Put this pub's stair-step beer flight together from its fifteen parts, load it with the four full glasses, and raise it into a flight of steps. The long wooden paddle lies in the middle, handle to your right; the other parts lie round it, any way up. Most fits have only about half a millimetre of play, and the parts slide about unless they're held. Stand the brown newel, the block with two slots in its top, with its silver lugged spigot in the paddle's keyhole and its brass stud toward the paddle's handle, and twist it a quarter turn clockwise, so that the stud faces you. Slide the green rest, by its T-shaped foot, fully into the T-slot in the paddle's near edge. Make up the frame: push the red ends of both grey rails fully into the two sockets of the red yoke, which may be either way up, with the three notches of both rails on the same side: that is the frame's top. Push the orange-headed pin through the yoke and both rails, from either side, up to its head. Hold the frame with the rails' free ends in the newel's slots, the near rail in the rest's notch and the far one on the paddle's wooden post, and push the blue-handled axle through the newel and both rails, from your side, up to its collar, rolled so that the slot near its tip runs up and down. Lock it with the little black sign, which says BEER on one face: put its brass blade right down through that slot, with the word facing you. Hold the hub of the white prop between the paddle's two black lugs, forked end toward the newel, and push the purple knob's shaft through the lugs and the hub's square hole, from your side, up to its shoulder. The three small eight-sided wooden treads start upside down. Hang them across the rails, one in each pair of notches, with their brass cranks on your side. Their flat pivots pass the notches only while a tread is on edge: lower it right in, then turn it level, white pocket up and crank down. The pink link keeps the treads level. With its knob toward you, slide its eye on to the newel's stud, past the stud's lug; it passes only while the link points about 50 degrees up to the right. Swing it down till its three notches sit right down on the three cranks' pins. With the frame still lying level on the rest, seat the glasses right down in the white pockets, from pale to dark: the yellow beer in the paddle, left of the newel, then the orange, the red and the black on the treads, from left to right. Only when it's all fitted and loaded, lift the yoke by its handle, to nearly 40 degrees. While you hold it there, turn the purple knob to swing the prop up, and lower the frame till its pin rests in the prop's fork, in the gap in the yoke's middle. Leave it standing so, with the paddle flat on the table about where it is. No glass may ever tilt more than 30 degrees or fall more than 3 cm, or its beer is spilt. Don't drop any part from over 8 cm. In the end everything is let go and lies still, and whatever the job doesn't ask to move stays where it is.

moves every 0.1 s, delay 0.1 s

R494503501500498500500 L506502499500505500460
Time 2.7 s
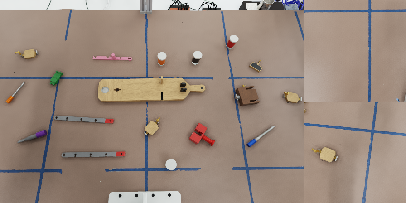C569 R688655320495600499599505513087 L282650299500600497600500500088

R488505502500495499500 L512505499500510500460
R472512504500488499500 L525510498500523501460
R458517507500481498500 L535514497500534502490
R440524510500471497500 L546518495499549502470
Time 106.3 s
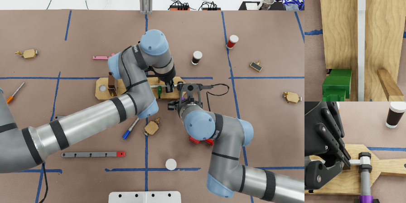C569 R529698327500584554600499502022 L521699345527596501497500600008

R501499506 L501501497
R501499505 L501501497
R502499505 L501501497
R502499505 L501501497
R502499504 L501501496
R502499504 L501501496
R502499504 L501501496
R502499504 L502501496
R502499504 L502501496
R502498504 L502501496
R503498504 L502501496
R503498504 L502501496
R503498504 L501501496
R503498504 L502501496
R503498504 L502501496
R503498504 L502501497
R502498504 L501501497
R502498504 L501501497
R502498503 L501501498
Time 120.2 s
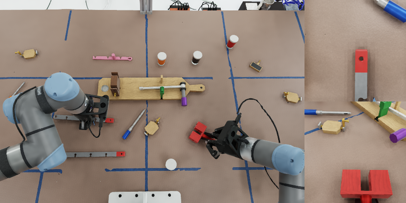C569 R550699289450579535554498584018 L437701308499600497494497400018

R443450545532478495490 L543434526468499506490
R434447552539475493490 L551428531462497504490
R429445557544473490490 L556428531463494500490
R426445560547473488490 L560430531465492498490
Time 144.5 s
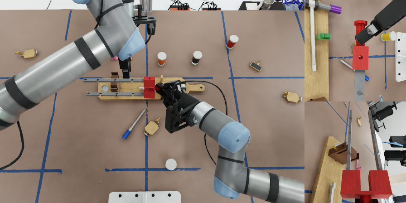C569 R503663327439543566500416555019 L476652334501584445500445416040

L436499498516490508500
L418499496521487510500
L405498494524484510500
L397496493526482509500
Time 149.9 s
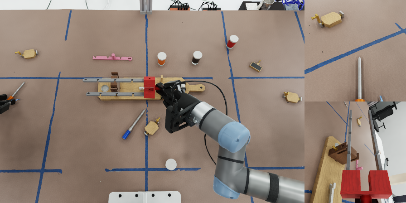C569 R503663327439543566500416555019 L346703330527581552589500454040

hold
L500500500500500500472
L500500500500501500486
L500500500500501500486
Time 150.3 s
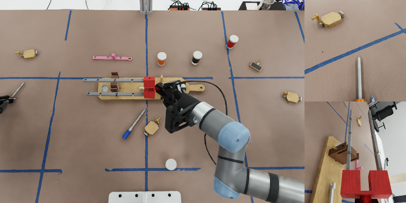C569 R503663327439543566500416555019 L346703330527581552589500454015

L500500500500500500486
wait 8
L500495499
L500491499
L503476500501502501490
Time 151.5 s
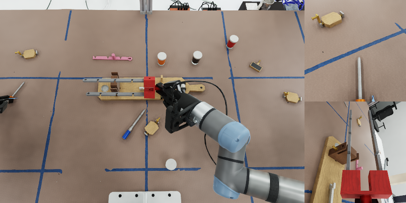C569 R503663327439543566500416555019 L346702330527581552589500454015

L505462501501503502490
L511442502502505504490
L516426502502507505490
L521412503502509507490
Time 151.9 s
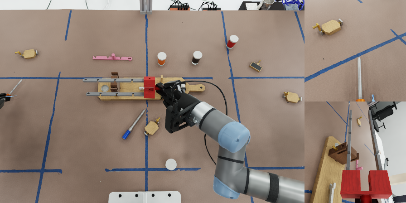C569 R503663327439543566500416555019 L347694330527581552588501453015

L525403503502511508490
L531399503503514510490
L535397503504517512490
L543400504504521515490
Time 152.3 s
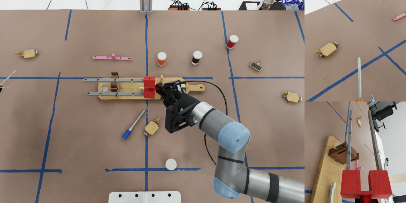C569 R503663327439543566500416555019 L354670332526582551582509444015

L550403504505525518490
L559409505506529521490
L567414506506533523490
L576426507507536524490
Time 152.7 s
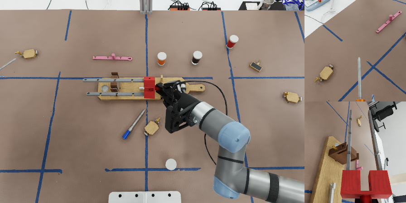C569 R503663327439543566500416555019 L365650333524584550569521431015

L584437508507538526490
L591452509507540527490
L598466509506542527490
L603478510506543528490
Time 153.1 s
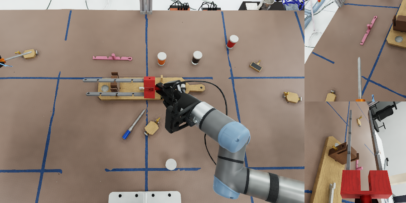C569 R503663327439543566500416555019 L384634335521586547539537416015

L606487510505544528490
L609493510505544527490
L610496510505545527490
L611498510504545527490
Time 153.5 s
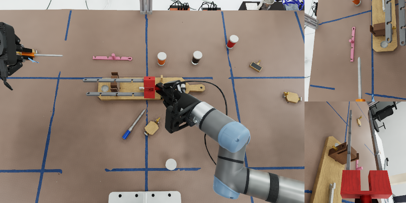C569 R503663327439543566500416555019 L409630338517588544497545411015

L611499511504545527490
L611500511503546527490
L611500511503546526490
L611502511502548527490
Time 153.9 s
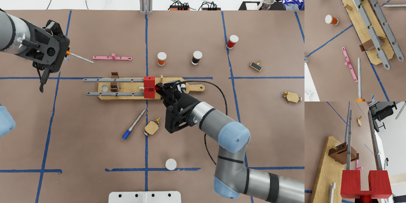C569 R503663327439543566500416555019 L435630342513590541455542421015

L612503511502549527490
L612504511501552528490
L612504511501554528490
L607503509500552527490
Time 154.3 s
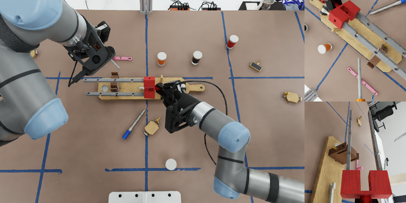C569 R503663327439543566500416555019 L465631345508592538416526453015

L603502507500550525490
L587503503499541521490
L573504500499533516490
L551506497499522511490
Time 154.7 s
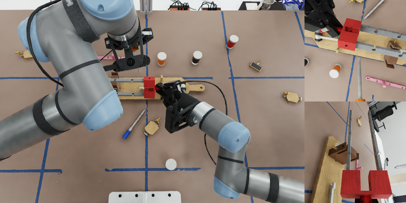C569 R503663327439543566500416555018 L485632347504593536402510485015

L534507495499514507490
L520506495500508504490
L511504496500504502490
L506502497
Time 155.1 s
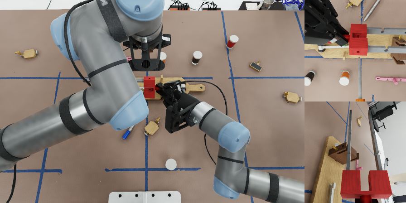C569 R503663327439543566500416555018 L495634346502594535400502499015

L504501499
L503500499
L502500500
hold
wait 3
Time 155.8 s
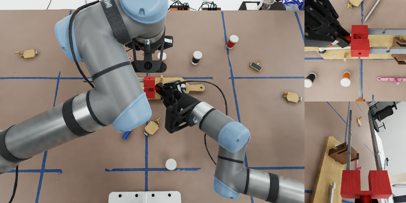C569 R503663327439543566500416555018 L496634346502594535400502501015

L500501499
L500502498500501500490
L499503497
L499503497
L498504496
L498505497
L498505497
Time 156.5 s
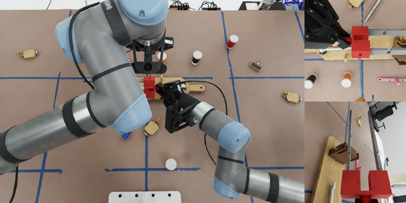C569 R503663327439543566500416555018 L496635345502594535400502502015

L498505497
L498505497
L498505497
L499507495
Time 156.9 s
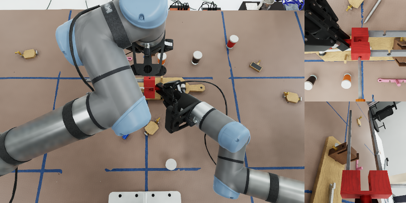C569 R503663327439543566500416555018 L496636345502594535400502502015

L499509494
L499511493
L499512492
L499512492
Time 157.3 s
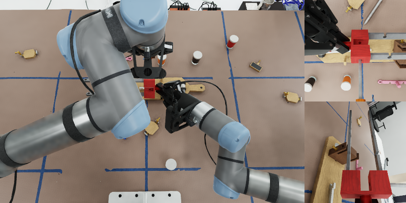C569 R503663327439543566500416555018 L496637343502594535400501502015

L499512492
L499512492
L499512492
L499512492
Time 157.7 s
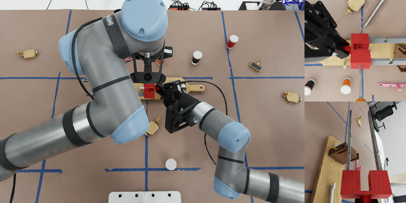C569 R503663327439543566500416555018 L496640342502594535400501502015

L499512492
L499513492
L499514491
R500498501 L500500500
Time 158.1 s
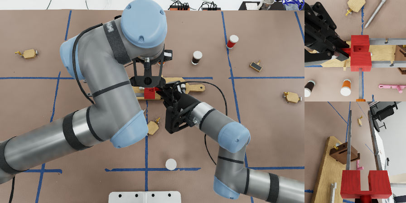C569 R503664327439544566499416555018 L496642341502593536400502502015

R500496502 L500500500500500500490
R499495502 L500498501
R499495502
R499496502
R499496502
R499496502
R499496502
R499496502 L498500500
R499496502 L498501501
R499497501 L497501501
R499497501 L497501501
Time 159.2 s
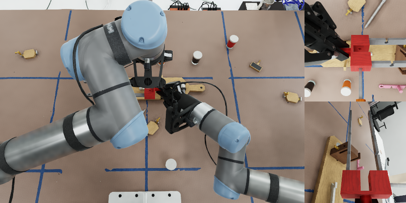C569 R503664327439544566499416555018 L496642341502593536400502502015

R499497501 L497502500
R499497501 L497503499
R499497501 L498505498
R500498501 L498507496
L498508495
L498509494
L498510494
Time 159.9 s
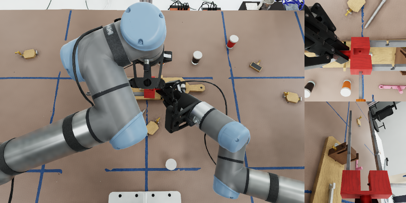C569 R503663327439543566500416555018 L496643340502593536400502502015

L499510493
L499510493
L499510493
L499510493
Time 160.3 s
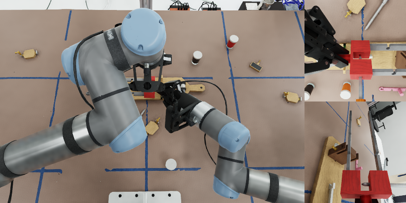C569 R503663327439543566500416555018 L496645339502593536400502502015

L499510493
L499511493
L499511493
L499511493
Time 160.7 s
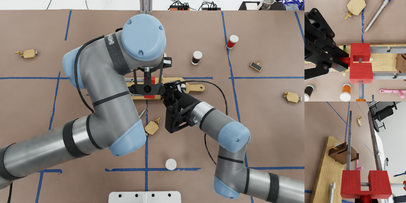C569 R503663327439544566500416555018 L496647338502593536400502502015

L499512492
L499511493
L499510494
L499510493
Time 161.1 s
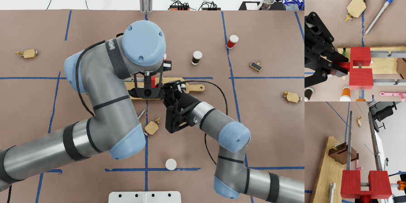C569 R503663327439543566500416555018 L496649336502593536400502502015

L499510493
L499510493
L499510493
L499508495
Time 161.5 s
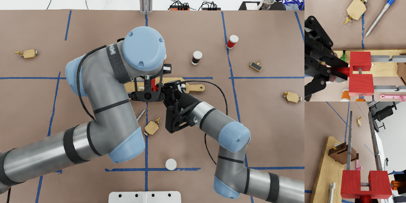C569 R503663327439543566500416555018 L496651335502593536400502502015

L499507495
L499506496
L499505496
L499504497
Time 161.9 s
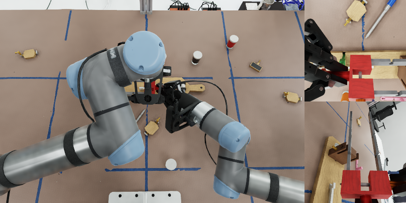C569 R503663327439543566500416555018 L496653334502593536400502502015

L499504497
L499504497
L499503497
L499503497
L499503497
L499503497
L499503497
L499503497499500500526
L499503497499500500526
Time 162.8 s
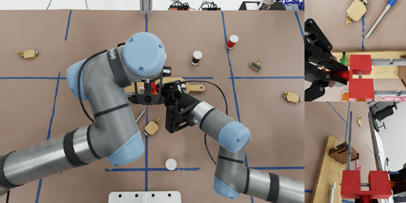C569 R503663327439544566500416555018 L496653334502593536400502502015

L499503497499500500526
L499503497499500500526
L498502499500500500520
L498501500
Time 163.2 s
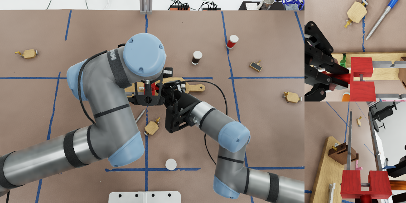C569 R503663327439543566500416555018 L497653333503593536400502502040

L498501500
hold
hold
hold
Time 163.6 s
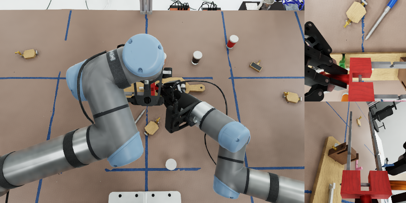C569 R503663327439543566500416555018 L496654333503593536400502502040

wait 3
L500499500
L500498500
L500492497
L500487495
L500481493
L500476491
R502502501498499500490 L499479490500498499500
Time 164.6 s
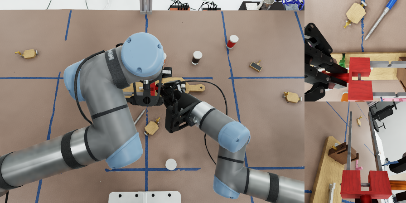C569 R503663327439543566500416555018 L496651332503593536400502502040

R505503503495499500490 L498483489500496499500
R512508510485497501490 L494496485500488494500
R520511516476495502490 L490507481500480491500
R529515524461495504490 L484521474499467484500
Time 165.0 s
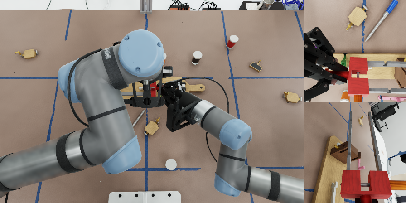C569 R504664328438547563499419559018 L495647330503593536400504498040

R537519530449495504490 L480531468498456478500
R543523533441497504490 L477537464498447473500
R546524534436500503490 L476539462497441470500
R543523531441502502490 L475540461496438468500
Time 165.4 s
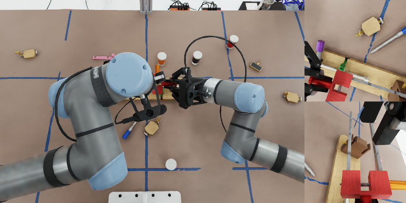C569 R512670335434564539498446584018 L491654322506593537408520466040

R539521527448503500490 L475540461495436466500
R529517521462503500490 L475540461493436465500
R521513515474502500490 L475540461492435465500
R512508510485501500490 L476540461491436465500
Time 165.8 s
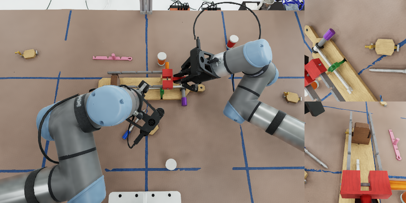C569 R521676341435575509500488599018 L485663313512592538446538425040

R506504506492500500490 L476540462490436464500
R503501503496500500490 L476539462489436464500
R500499502 L476539462487436464500
R500498501 L475540461486437464500
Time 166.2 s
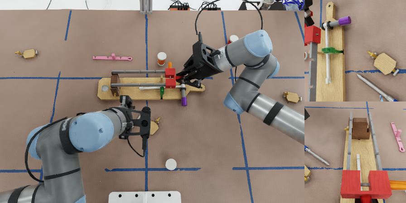C569 R524678343435576502500497600018 L480673304518590540505539408040

R499498501 L475540461485438464500
R499498501 L475540462486443467500
L476539463486448470500
L479534468489460477500
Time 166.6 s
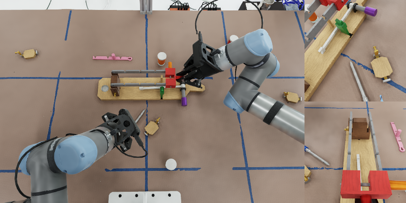C569 R524678343435576502500498600018 L474683294525588540559520422040

L482528474491469482500
L488519482494481489500
L492512489497489493500
L495507494498494497500
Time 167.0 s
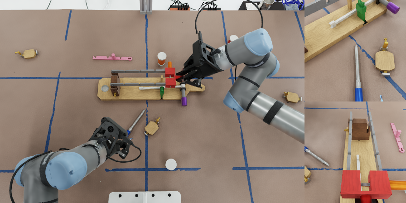C569 R523678343435576502500498600018 L470689287528587541580502441040

L497504497499497499500
L498503499
L499502500
L499502500
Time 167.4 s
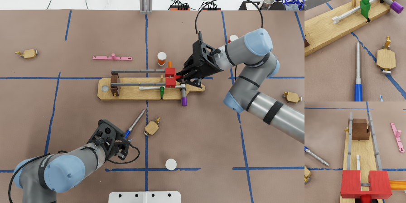C569 R523678343435576502500498600018 L470690286528587541583500444040

hold
hold
hold
hold
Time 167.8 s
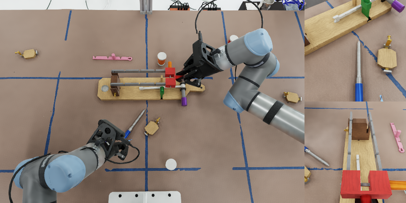C569 R523678343435576502500498600018 L469691286527587541583500444040

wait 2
L503505504
L506511508
L510521514501500499500
L513529520
L513531520
L512531519
